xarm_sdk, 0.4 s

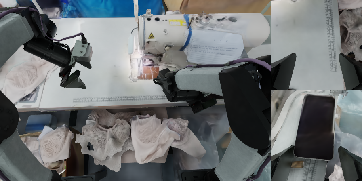R 316 -287 17, 20 -91 -37, -98 -20 -3, 87. L 370 176 111, -8 -70 -71, -99 10 1, 86. Camera 79 14 575, 43 -4 -90, -5 -100 2
right.set_servo_cartesian([316.1, -287.1, 17.4, -175.0, -68.2, -82.9])
right.set_gripper_position(850)
left.set_servo_cartesian([370.3, 175.9, 111.3, 178.9, -44.9, -95.1])
left.set_gripper_position(843)

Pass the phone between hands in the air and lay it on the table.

right.set_servo_cartesian([310.8, -294.3, 16.6, -178.5, -65.6, -80.3])
left.set_gripper_position(850)
